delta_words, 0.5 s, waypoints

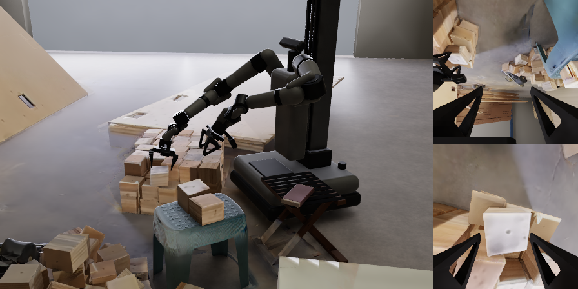R -262 817 1928, -17 97 -20, -97 -20 -12, 90. L -55 640 1699, -59 80 -12, 21 1 -98, 89. Camera 1050, 0 34 94, 100 0 0

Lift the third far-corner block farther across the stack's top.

R left 12 down 9 near 4 tipaway 1 tipright 2 L right 0 open 1
